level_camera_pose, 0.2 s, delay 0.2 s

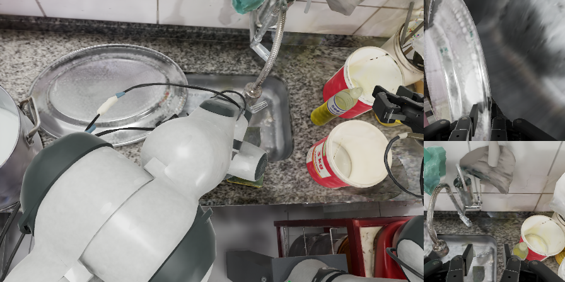R 403 490 231, -3 69 72, 100 0 4, 45. L 0 932 279, -65 62 43, 37 76 -53, 21. Camera 1084, 15 96 25, 99 -16 0
R601623308497569572600500504045 L500733320435562543537576447021

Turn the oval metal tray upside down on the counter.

R601623308497569572600500504044 L499732320434562543537576447000
